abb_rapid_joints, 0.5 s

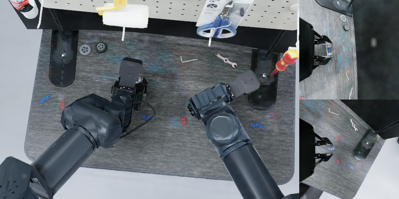R joints -41 -7 50 -48 -109 -1 -75, 542 -144 52, 14 -22 -97, -84 -54 0, 27. L joints -47 12 -69 -46 74 24 27, 607 91 34, 62 -8 -78, -12 -99 1, 39. Camera 258 17 1245, 24 2 -97, 9 -100 0
T_ROB_R: MoveAbsJ [-41.3,-7.2,50.0,-47.7,-109.4,-1.0,-75.3], vmax, fine, tool0;
T_ROB_R: g_MoveTo 26.6;
T_ROB_L: MoveAbsJ [-46.5,11.5,-68.7,-45.6,74.1,24.4,26.7], vmax, fine, tool0;
T_ROB_L: g_MoveTo 38.6;

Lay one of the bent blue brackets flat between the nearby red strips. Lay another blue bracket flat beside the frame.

T_ROB_R: g_MoveTo 25.6;
T_ROB_L: MoveAbsJ [-46.5,10.9,-69.0,-44.6,73.7,24.1,26.6], vmax, fine, tool0;
T_ROB_L: g_MoveTo 55.8;
